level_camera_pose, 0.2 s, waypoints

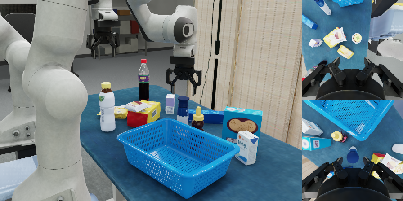R 132 354 1135, 1 100 -1, -97 1 24, 72. L -205 238 1288, 0 100 -1, -84 -1 -54, 85. Camera 552, 0 33 95, 100 -1 0
R533589534501600499403501524072 L449559572500600499416499446085

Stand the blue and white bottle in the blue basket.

R534593534501600500403501524072
